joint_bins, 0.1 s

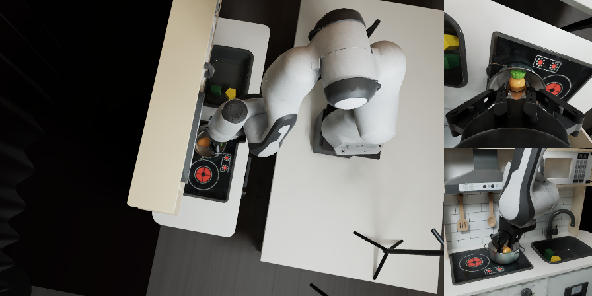R joints 12 15 2 -153 -12 181 144, 447 130 41, 22 6 -97, -27 96 0, 35. Camera 354 466 1500, 3 -21 -98, -99 -17 0

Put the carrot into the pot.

128 128 128 128 128 128 128 0
